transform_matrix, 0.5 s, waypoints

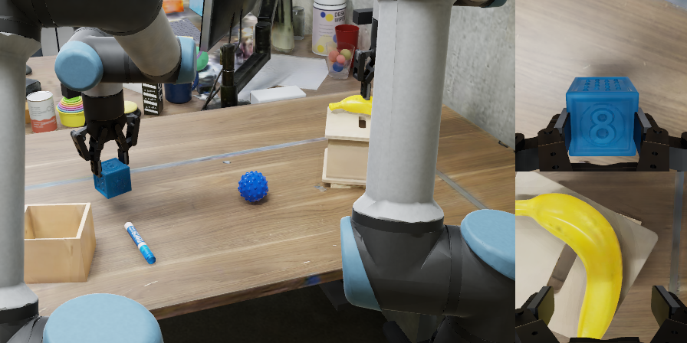R 584 -409 187, -1 0 -100, -2 -100 0, 75. L 641 152 92, 0 0 -100, 34 -94 0, 45. Camera -551 289 714, 82 -30 -48, -35 -94 0
right matrix: 1.000 -0.021 -0.007 0.584 -0.021 -1.000 0.001 -0.409 -0.008 -0.001 -1.000 0.187; gripper: 0.075
left matrix: 0.942 0.336 0.001 0.641 0.336 -0.942 0.003 0.152 0.002 -0.003 -1.000 0.092; gripper: 0.045

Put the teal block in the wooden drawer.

right matrix: 1.000 -0.021 -0.005 0.585 -0.021 -1.000 -0.001 -0.409 -0.005 0.001 -1.000 0.222
left matrix: 0.942 0.336 0.005 0.639 0.336 -0.942 0.002 0.154 0.005 0.000 -1.000 0.131; gripper: 0.034
